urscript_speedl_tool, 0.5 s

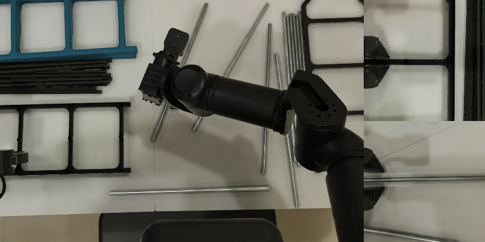R -39 1134 244, -1 100 0, 93 0 -37, 25. L -415 1116 96, 0 99 17, 100 0 3, 11. Camera 1156, 0 99 17, 100 0 0

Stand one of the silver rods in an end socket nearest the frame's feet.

speedl(in_tool([0.001, 0.000, 0.016, 0.00, 0.00, 0.00]), a=5) # right
rq_move(255) # right
speedl(in_tool([0.000, 0.000, 0.000, 0.00, 0.00, 0.00]), a=5) # left
rq_move(255) # left
